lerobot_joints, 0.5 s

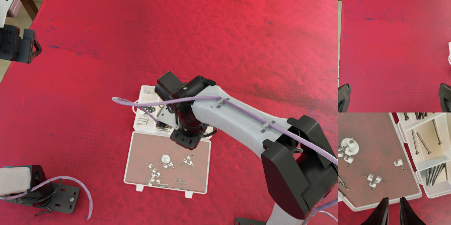R joints 50 106 76 -62 1 -20, 210 -61 87, -1 -4 -100, 94 -34 0, 11. L joints 13 74 91 -79 7 12, 276 354 316, 48 -1 -88, -2 -100 0, 90. Camera -60 -51 840, 41 7 -91, 18 -98 0
{"right_j1.pos": 50.2, "right_j2.pos": 106.3, "right_j3.pos": 76.0, "right_j4.pos": -62.1, "right_j5.pos": 0.8, "right_j6.pos": -20.1, "right_grip.pos": 13, "left_j1.pos": 12.9, "left_j2.pos": 74.2, "left_j3.pos": 90.9, "left_j4.pos": -78.7, "left_j5.pos": 6.7, "left_j6.pos": 12.3, "left_grip.pos": 100}

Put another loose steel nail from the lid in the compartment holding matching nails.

{"right_j1.pos": 64.4, "right_j2.pos": 99.0, "right_j3.pos": 63.0, "right_j4.pos": -53.4, "right_j5.pos": 3.0, "right_j6.pos": -15.0, "right_grip.pos": 13, "left_j1.pos": 12.9, "left_j2.pos": 74.2, "left_j3.pos": 90.9, "left_j4.pos": -78.7, "left_j5.pos": 6.7, "left_j6.pos": 12.3, "left_grip.pos": 100}
